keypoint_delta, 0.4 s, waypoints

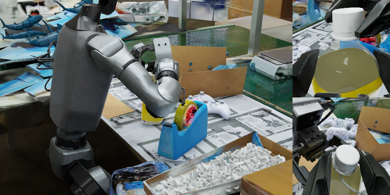R 37 442 1293, -16 23 96, 99 -2 17, 33. L 32 482 1293, 80 11 -59, -59 -1 -81, 73. Camera 642, 0 40 92, 100 0 0

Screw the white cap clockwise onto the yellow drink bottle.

R462507498579511514566512483 L500501499519501529476501469
